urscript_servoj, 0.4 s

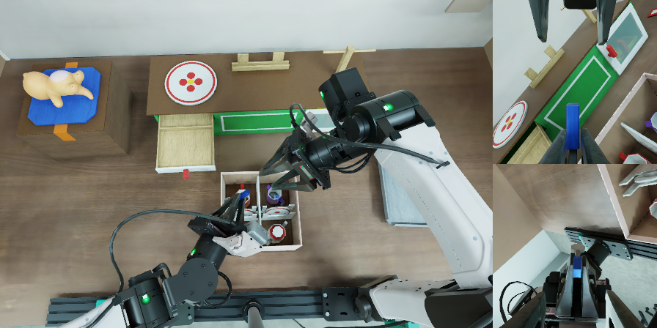R joints 19 90 85 -77 -52 46, 235 -28 271, -18 77 -61, -47 -61 -64, 35. L joints -68 41 19 8 -38 30, 203 40 228, 87 -45 -20, -47 -63 -62, 7. Camera 68 28 791, 35 -1 -94, -3 -100 0
servoj([0.3319, 1.5651, 1.4831, -1.3467, -0.9070, 0.8060]) # right
rq_move(160) # right
servoj([-1.1914, 0.7180, 0.3334, 0.1329, -0.6709, 0.5271]) # left
rq_move(235) # left

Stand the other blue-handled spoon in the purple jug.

servoj([0.3479, 1.5593, 1.4588, -1.3526, -0.9164, 0.8053]) # right
rq_move(158) # right
servoj([-1.1985, 0.7248, 0.3299, 0.1444, -0.6717, 0.5265]) # left
rq_move(246) # left
